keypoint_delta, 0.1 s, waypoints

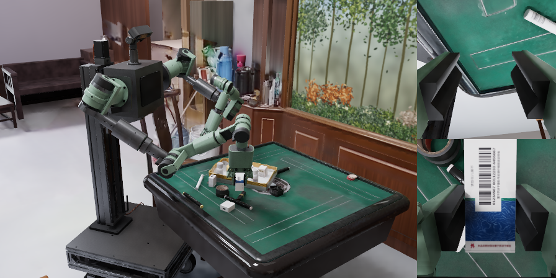R 132 757 1539, 1 94 35, 100 0 -4, 34. L -32 729 1876, -40 91 -10, 28 1 -96, 41. Camera 866, 0 34 94, 100 0 0

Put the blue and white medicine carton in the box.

R502480585508499501499499499 L501500501501501495498501504
